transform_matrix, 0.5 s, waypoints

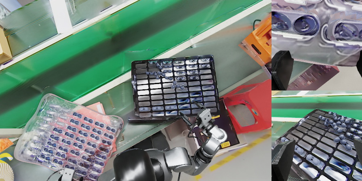R 167 -282 209, 88 36 -30, 35 -93 -8, 80. L 27 371 34, 29 -18 -94, -52 -86 0, 80. Camera 146 -50 1084, 20 -3 -98, -32 -95 -4
right matrix: 0.306 0.353 0.884 0.167 0.032 -0.932 0.361 -0.282 0.952 -0.082 -0.296 0.209; gripper: 0.080
left matrix: 0.804 -0.517 0.294 0.027 -0.486 -0.856 -0.176 0.371 0.342 -0.002 -0.940 0.034; gripper: 0.080

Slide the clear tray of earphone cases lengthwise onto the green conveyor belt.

right matrix: 0.306 0.353 0.884 0.167 0.033 -0.932 0.361 -0.282 0.952 -0.081 -0.296 0.209
left matrix: 0.826 -0.428 0.367 0.074 -0.387 -0.904 -0.183 0.323 0.410 0.010 -0.912 0.034
